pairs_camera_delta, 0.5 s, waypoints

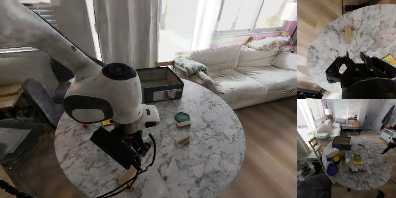R -52 192 536, 2 74 67, -81 -38 45, 51. Camera 573, 1 -82 -57

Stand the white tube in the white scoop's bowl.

position x=+60 y=-44 z=+96 rotation rx=-13.9 ry=+3.4 rz=+16.0 grip=-1
